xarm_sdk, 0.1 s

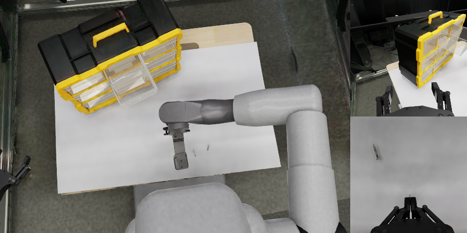R 322 2 36, 0 0 -100, -7 100 0, 2. L 257 437 321, 90 -35 -26, -36 -93 1, 72. Camera 131 27 1132, 22 -2 -97, -11 -99 0
right.set_servo_cartesian([321.9, 2.0, 35.9, 179.9, 0.0, -176.2])
right.set_gripper_position(24)
left.set_servo_cartesian([256.8, 437.0, 320.6, 178.0, -75.1, -19.1])
left.set_gripper_position(850)

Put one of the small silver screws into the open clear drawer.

right.set_servo_cartesian([323.4, 2.4, 57.5, 179.7, 0.1, -176.4])
right.set_gripper_position(0)
